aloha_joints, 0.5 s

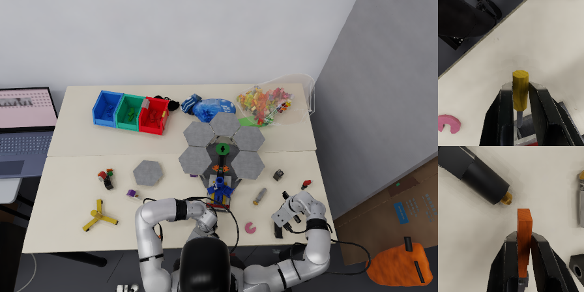R joints -56 -87 58 25 2 -48 67, 259 -279 72, 8 17 -98, 77 62 17, 10. L joints -108 33 -98 -10 11 -39 -60, 190 0 58, -1 -3 -100, 60 80 -3, 12. Camera -16 -21 1102, 47 -2 -88, -1 -100 1
[-1.893, 0.571, -1.718, -0.177, 0.196, -0.687, -1.047, 0.15, -0.972, -1.517, 1.004, 0.432, 0.036, -0.837, 1.163, 0.12]

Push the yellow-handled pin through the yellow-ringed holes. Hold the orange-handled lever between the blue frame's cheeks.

[-1.899, 0.816, -1.610, -0.390, 0.603, -0.982, -0.897, 0.00, -0.895, -1.710, 0.924, 0.029, 0.027, -0.935, 0.853, 0.00]
